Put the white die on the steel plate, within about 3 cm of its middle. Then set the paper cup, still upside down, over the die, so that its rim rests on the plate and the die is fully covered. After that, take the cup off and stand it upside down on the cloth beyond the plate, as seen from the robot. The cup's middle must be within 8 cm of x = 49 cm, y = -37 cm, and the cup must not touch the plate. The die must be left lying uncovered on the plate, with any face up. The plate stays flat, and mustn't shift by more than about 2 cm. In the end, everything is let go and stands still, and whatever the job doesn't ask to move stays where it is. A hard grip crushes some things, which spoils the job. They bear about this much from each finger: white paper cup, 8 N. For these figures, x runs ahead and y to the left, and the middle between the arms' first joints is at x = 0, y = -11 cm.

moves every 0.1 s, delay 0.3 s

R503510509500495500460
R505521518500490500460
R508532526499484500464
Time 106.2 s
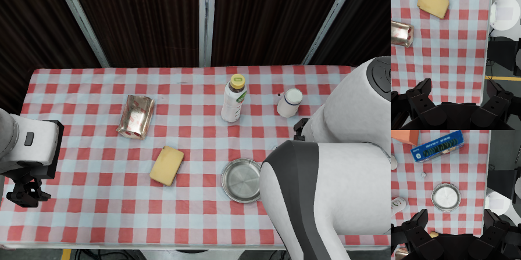C566 R544643295500600502500502400085e544560176 L419645294500600499500499400085e418560176

R511541531498482500473
R511544531498481499482
R511544532498481499492
R511543533498480499500
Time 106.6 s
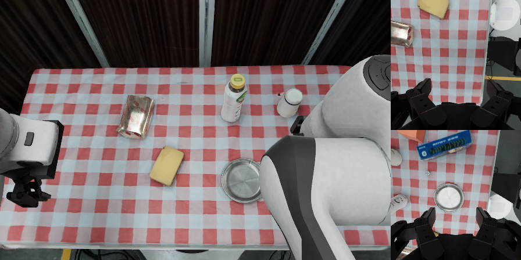C566 R545647300500600503509503400058e544558180 L419645294500600499500499400085e418560176

R511540532498480499500
R511540533498480499500
R511540534498480499500
R511540534498480498500
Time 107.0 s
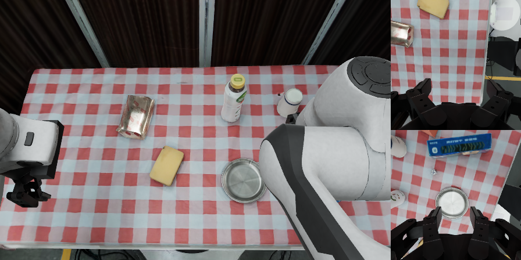C566 R547657307499600503524503403045e546553193 L419645294500600499500499400085e418560176

R511542534499480498500
R511543533499480499500
R511543532498481499500
R510545531498481499500
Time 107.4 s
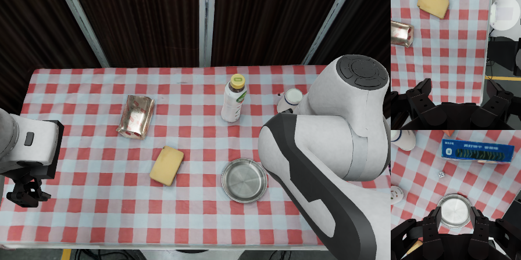C566 R550668315499600502542502409045e546551208 L419645294500600499500499400085e418560176

R508546530499481500500
R506545528499482500500
R504534521499487501500
R503531517499492501500
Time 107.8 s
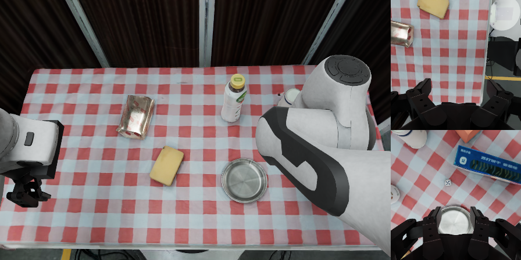C566 R554681324501600501560500420045e546552225 L419645294500600499500499400085e418560176

R502527513500495501500
R502526511500497501500
R501524508
R501521507
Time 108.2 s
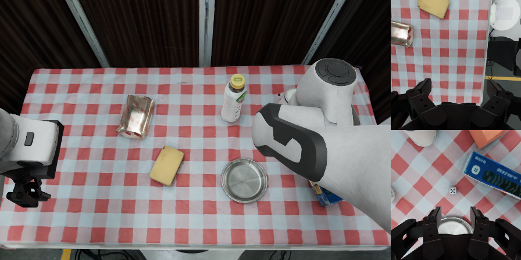C566 R555690329501600500570500428045e545555237 L419645294500600499500499400085e418560176

R501518507
R500516506
R500515506
R500515506
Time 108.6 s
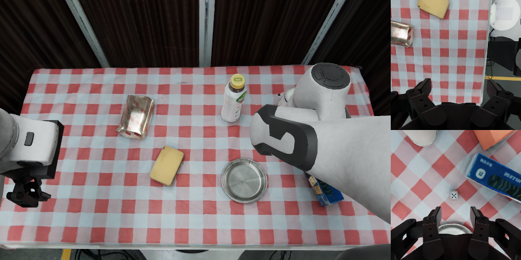C566 R555696331501600500571499429045e544557243 L419645294500600499500499400085e418560176

R500515505
R499512505
R499509504
R499506504
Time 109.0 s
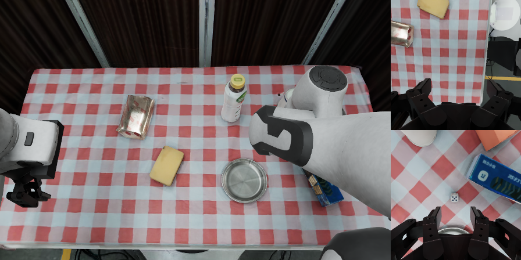C566 R556699331501600500571499429045e544558246 L419645294500600499500499400085e418560176

R499505504
R498505503
R499505502
R499504501
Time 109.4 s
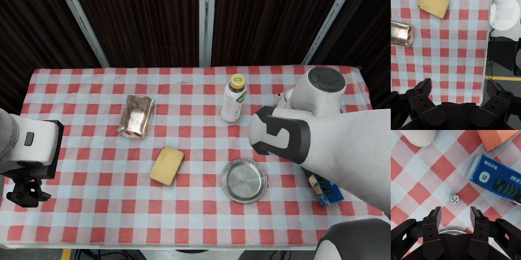C566 R556701332501600500571499429045e544559248 L419645294500600499500499400085e418560176

R499502501
hold
hold
hold
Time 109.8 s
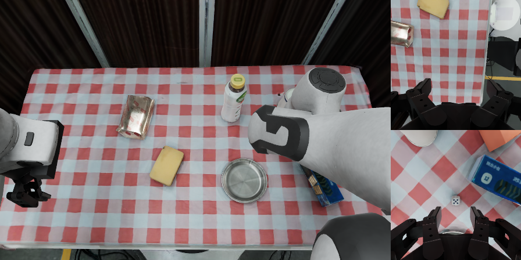C566 R556702332500600500571500430045e544560249 L419645294500600499500499400085e418560176

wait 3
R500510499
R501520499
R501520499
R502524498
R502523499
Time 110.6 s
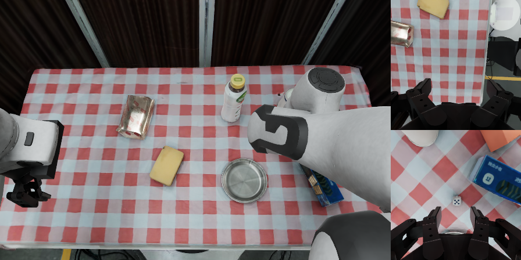C566 R555703333500600500571500430045e544560250 L419645294500600499500499400085e418560176

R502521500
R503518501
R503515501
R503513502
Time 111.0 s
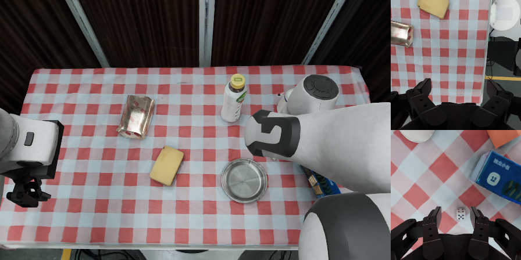C566 R555709332500600500571500430045e543562254 L419645294500600499500499400085e418560176

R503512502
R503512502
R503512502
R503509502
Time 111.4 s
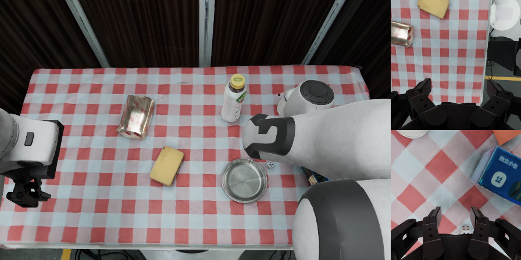C566 R555713332500600500571500430045e543565257 L419645294500600499500499400085e418560176

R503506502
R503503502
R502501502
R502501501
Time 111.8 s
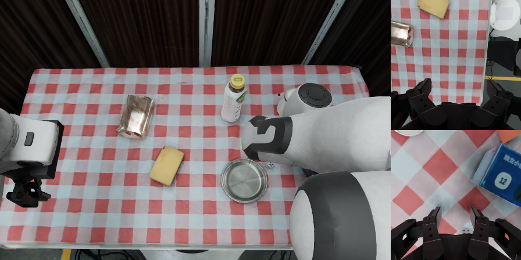C566 R555716332500600500571500430045e543566259 L419645294500600499500499400085e418560176

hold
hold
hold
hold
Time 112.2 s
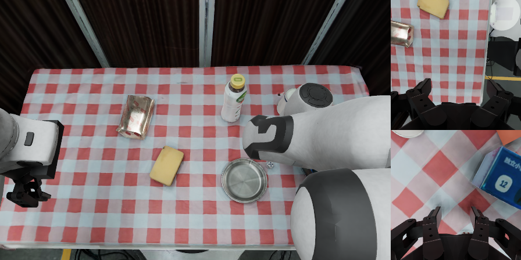C566 R556716332500600500571500430045e543566260 L419645294500600499500499400085e418560176

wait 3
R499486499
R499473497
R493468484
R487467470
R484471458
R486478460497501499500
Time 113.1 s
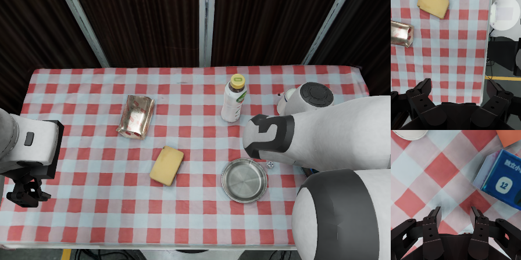C566 R556715334500600501571501430045e544566259 L419645294500600499500499400085e418560176

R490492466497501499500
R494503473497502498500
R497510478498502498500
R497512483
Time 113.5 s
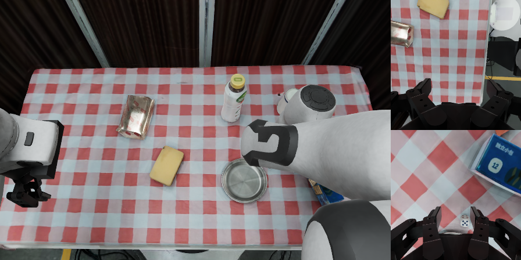C566 R552709328499600502572502430045e543561252 L419645294500600499500499400085e418560176

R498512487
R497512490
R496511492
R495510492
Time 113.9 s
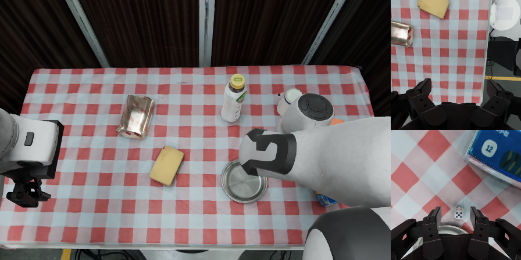C566 R551712323499600500572501430045e543561251 L419645294500600499500499400085e418560176

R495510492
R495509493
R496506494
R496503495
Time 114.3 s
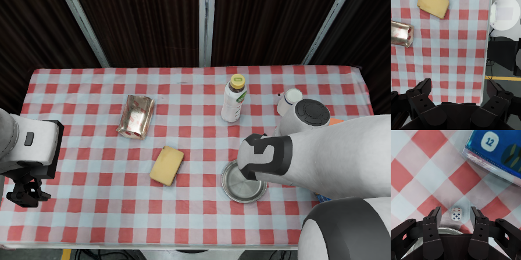C566 R551715321500600500572500431045e543562253 L419645294500600499500499400085e418560176

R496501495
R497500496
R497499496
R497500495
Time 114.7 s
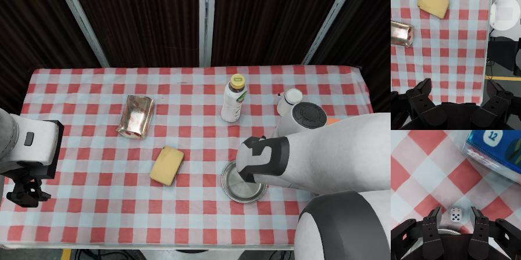C566 R551717321500600500572500431045e542563255 L419645294500600499500499400085e418560176

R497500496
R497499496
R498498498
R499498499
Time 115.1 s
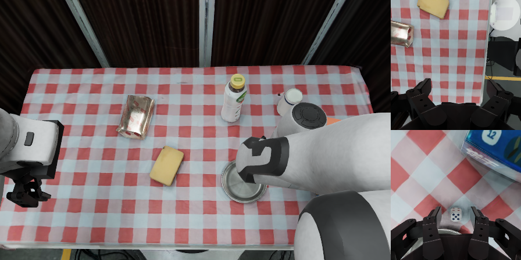C566 R551717321500600500571500430045e542563255 L419645294500600499500499400085e418560176

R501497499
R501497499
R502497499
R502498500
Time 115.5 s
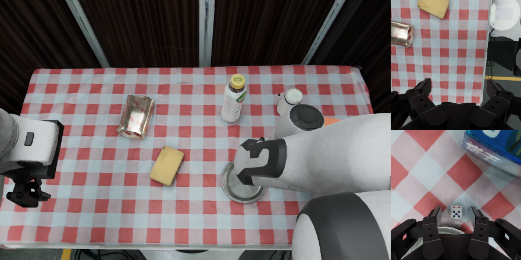C566 R550717320500600500570500429045e542563254 L419645294500600499500499400085e418560176

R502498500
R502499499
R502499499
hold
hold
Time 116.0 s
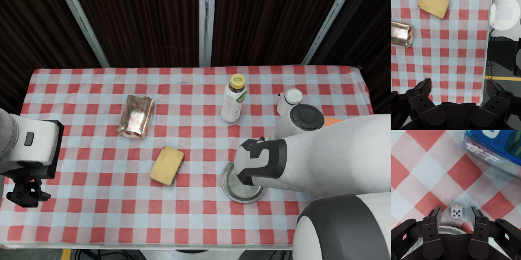C566 R549717320500600500570500429045e542563254 L419645294500600499500499400085e418560176

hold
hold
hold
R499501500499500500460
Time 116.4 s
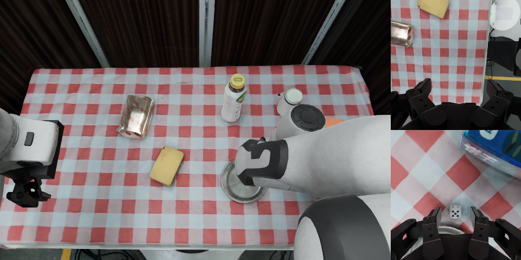C566 R550716320500600500571500429045e542562254 L419645294500600499500499400085e418560176

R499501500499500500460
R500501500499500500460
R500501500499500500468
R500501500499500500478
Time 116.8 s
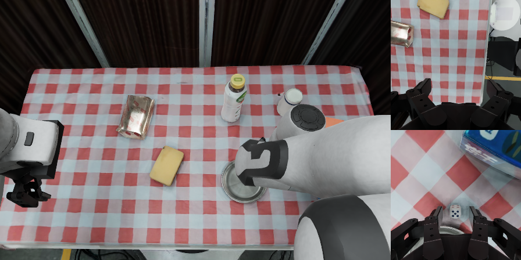C566 R550716320500600500571500429037e542562254 L419645294500600499500499400085e418560176

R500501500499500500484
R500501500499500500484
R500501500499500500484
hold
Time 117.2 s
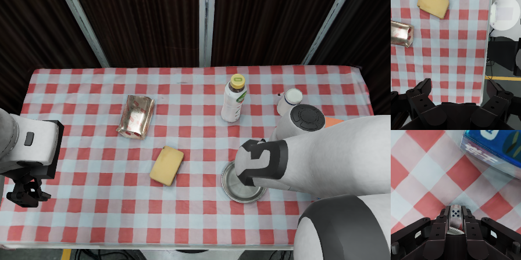C566 R550716320500600500571500429016e542562254 L419645294500600499500499400085e418560176

hold
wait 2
R499488500
R497476500
R482466491
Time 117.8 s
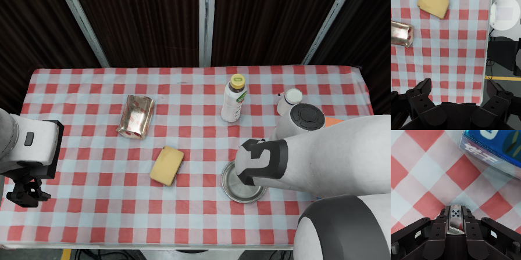C566 R550716320500600499571499429016e542562253 L419645294500600499500499400085e418560176

R467458483
R457468476
R454480470
R459491470
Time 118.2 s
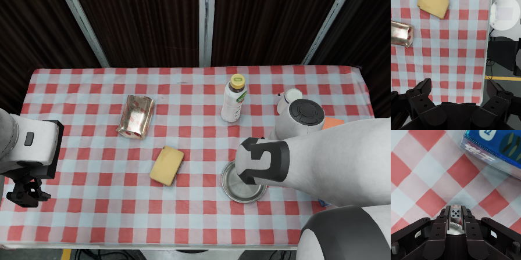C566 R548712319501600498571498429016e542560250 L419645294500600499500499400085e418560176

R471497475
R481505483
R488510490503500501490
R491513495504500501490
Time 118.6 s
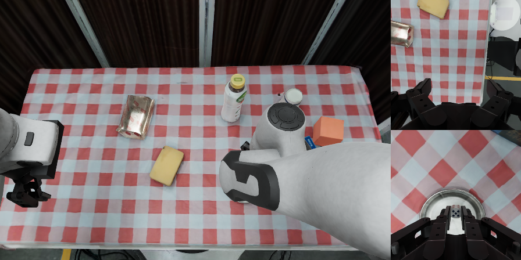C566 R535707313501600498571498430016e540556241 L419645294500600499500499400085e418560176

R491515497504500501490
R491516498503500501490
R491515499503500501490
R491514500503501501490
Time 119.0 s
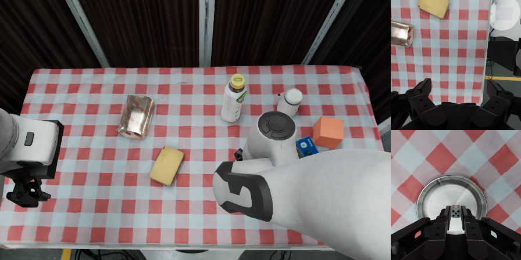C566 R532709309501600497571497430016e539556241 L419645294500600499500499400085e418560176

R491513501503501502490
R491512501503501502490
R492511502503501502490
R494508502503501502490
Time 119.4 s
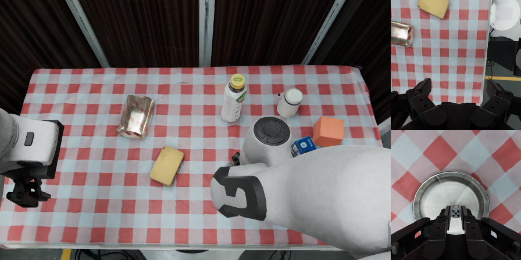C566 R531712308502600497571497430017e538557243 L419645294500600499500499400085e418560176

R495506503504501502490
R495504504504501502490
R495503504503501502490
R496502503503501502490
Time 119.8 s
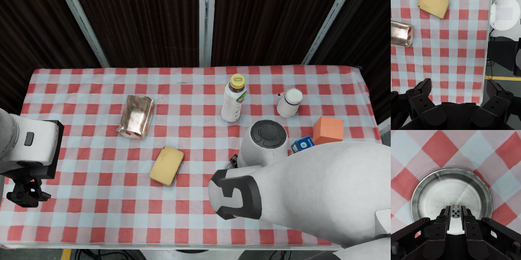C566 R530714307502600497572497430017e537558246 L419645294500600499500499400085e418560176

R496502503503501502490
R497502502503501501490
R499502500
R501502500
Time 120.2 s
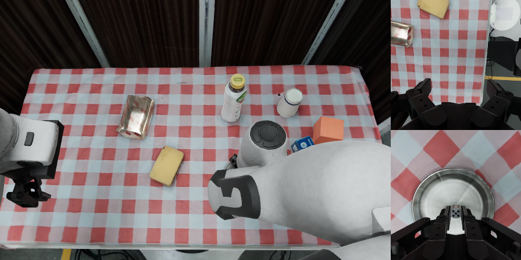C566 R529715308501600498571498430017e536559246 L419645294500600499500499400085e418560176

R502501500
R501500500
hold
hold
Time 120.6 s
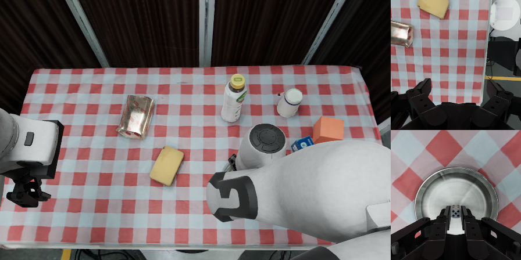C566 R528715308500600500571500429016e536559247 L419645294500600499500499400085e418560176

hold
R500499500500499500540
R500499500500499500540
R500498500500499500540
R501498500500499500540
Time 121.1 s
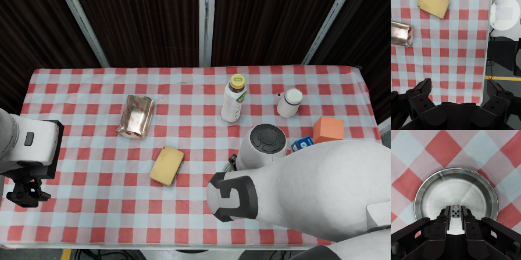C566 R529715308500600500570500429017e536559247 L419645294500600499500499400085e418560176

R501484500500500500540
R501470500500500500531
R505448506503499497522
R509431509505498494513
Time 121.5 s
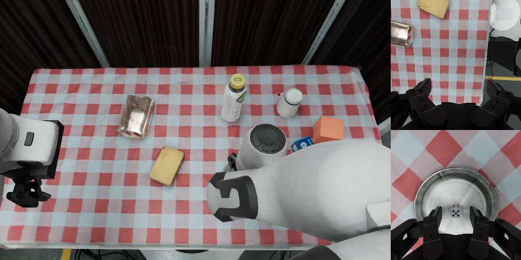C566 R529715308500600500571500429048e536559246 L419645294500600499500499400085e418560176

R521429523509499490500
R529435533512499488500
R534455538512500488500
R536475539511501488500
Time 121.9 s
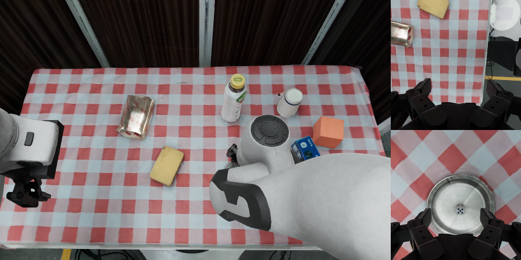C566 R529704312503600505573501432075e539555238 L419645294500600499500499400085e418560176

R536489540509501488500
R526497531506502491500
R524501535507501492500
R524503540508501492500
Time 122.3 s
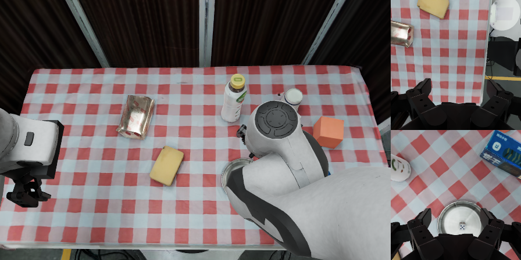C566 R536691322511598517576503435075e543553228 L419645294500600499500499400085e418560176

R528504545510500491500
R524505538508501493500
R525505540508501493500
R526504543509501493500
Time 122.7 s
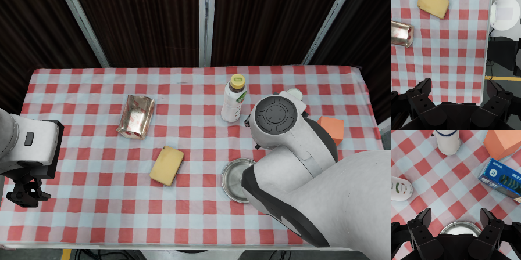C566 R544689332520594526577501436075e543554233 L419645294500600499500499400085e418560176

R529503548510500492500
R524503540508501493500
R525504541509500493500
R526504543510500492500
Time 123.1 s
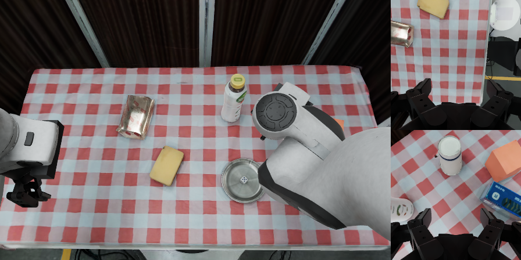C566 R550689340525591532578501437075e544555239 L419645294500600499500499400085e418560176

R527504546511500492500
R523504541509500493500
R520507538507500494500
R516508534506500495500
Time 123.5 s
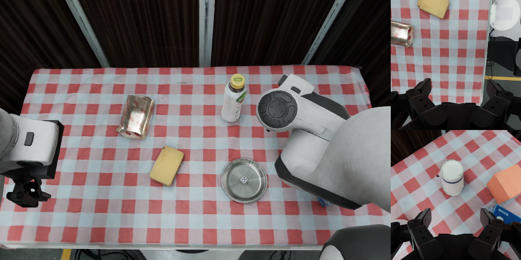C566 R557689351532586541579500439075e544559247 L419645294500600499500499400085e418560176

R515509530506500496500
R513508527506500497500
R512507524505501497500
R511505522504501497500
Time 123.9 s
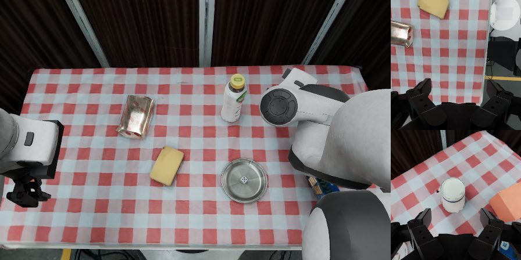C566 R563691359535582546580499439075e544562254 L419645294500600499500499400085e418560176

R510503520504501497500
R510502519504500497500
R510502518504500497500
R510502517504500498500
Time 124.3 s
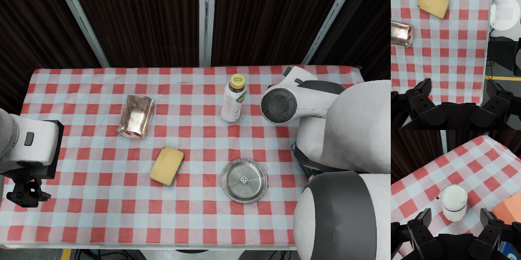C566 R565693363537580548580499440075e543565258 L419645294500600499500499400085e418560176

R508501515504501498500
R507500513504501498500
R506499511503501499500
R506498509503501499500
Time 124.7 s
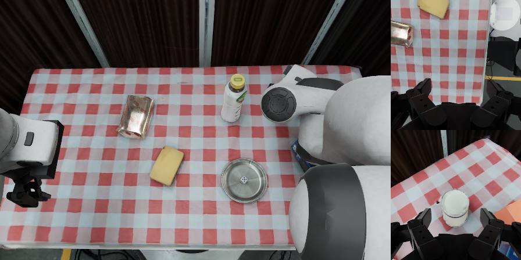C566 R566694366538579549580499440075e543566260 L419645294500600499500499400085e418560176

R505498509503501499500
R505498508503501499500
R504499507
R502500505
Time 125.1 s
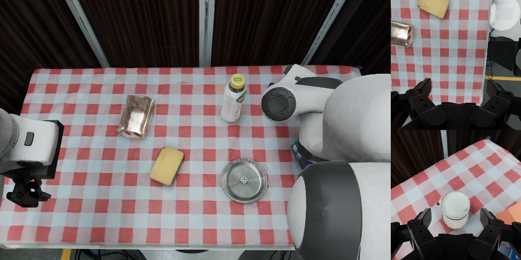C566 R567694367538578549580499440075e543567261 L419645294500600499500499400085e418560176

R501500503
hold
hold
hold
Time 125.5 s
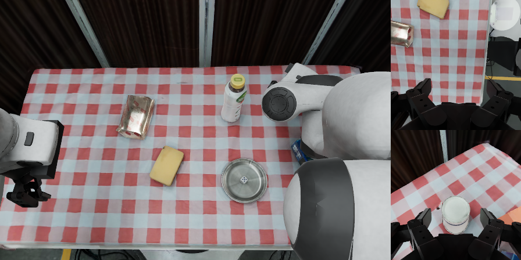C566 R568694368539577551580500439075e543568262 L419645294500600499500499400085e418560176

hold
R505509506
R510517511
R510518512
R511522514
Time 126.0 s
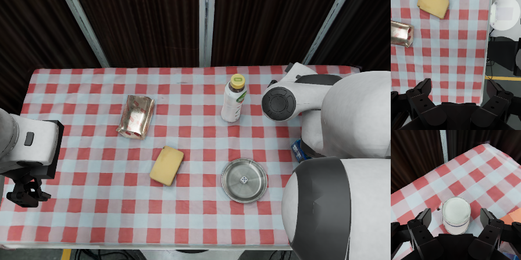C566 R568694369539577551579500439075e542568262 L419645294500600499500499400085e418560176

R511521514
R510519515
R509517514
R508514512
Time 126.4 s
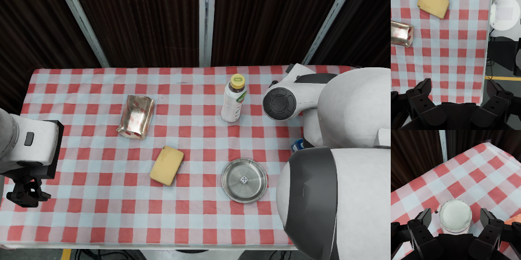C566 R571699372539577551579499439075e542572267 L419645294500600499500499400085e418560176

R506512510
R506510509
R505509508
R505508508
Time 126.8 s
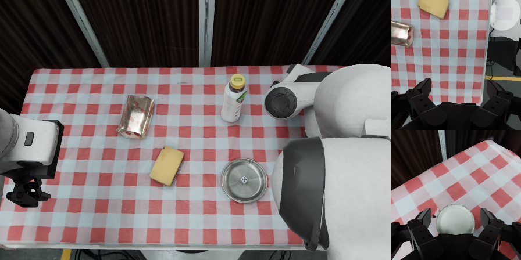C566 R573703375540577551579499439075e542576271 L419645294500600499500499400085e418560176

R504508507
R503506506
R502504504
R501502503
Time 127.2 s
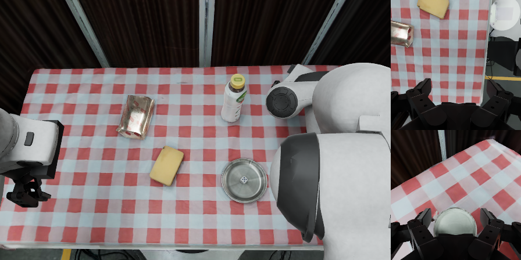C566 R574706376540576551579499439075e543579273 L419645294500600499500499400085e418560176

R500501503
R500500502
hold
hold
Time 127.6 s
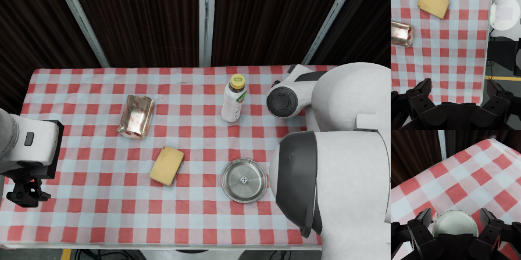C566 R575707377540576551580499439075e543580274 L419645294500600499500499400085e418560176

hold
hold
hold
hold
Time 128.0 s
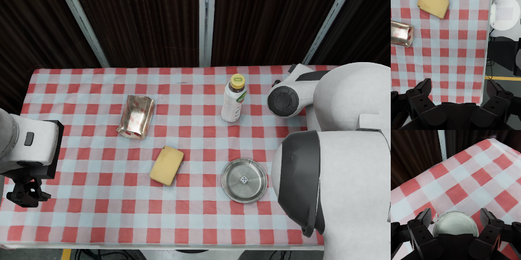C566 R575707377539577551579500439075e544580275 L419645294500600499500499400085e418560176

hold
hold
hold
hold
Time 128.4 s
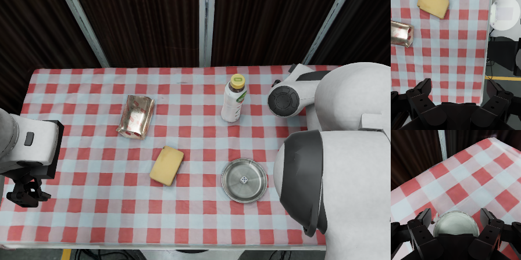C566 R575707378539577551579501439075e544580275 L419645294500600499500499400085e418560176

R501500500500499499476
R501500500500499499476
R501500500500500499480
R501500500500501500489
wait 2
